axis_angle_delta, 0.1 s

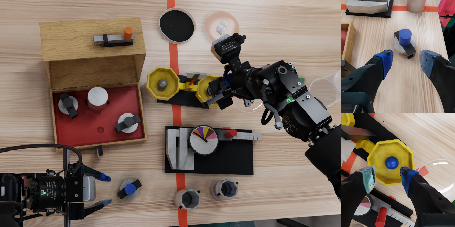R 376 -68 75, 22 19 -96, 50 -86 -5, 29. L 165 165 56, 1 -90 -44, -100 -2 2, 35. Camera 152 207 873, 20 -20 -96, -4 -98 20

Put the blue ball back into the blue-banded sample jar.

right position: 0.0 0.0 0.0; gripper: 3.0
left position: -0.1 0.2 -0.3; rotation: -0.41 -0.41 -0.82 2.4; gripper: 3.6
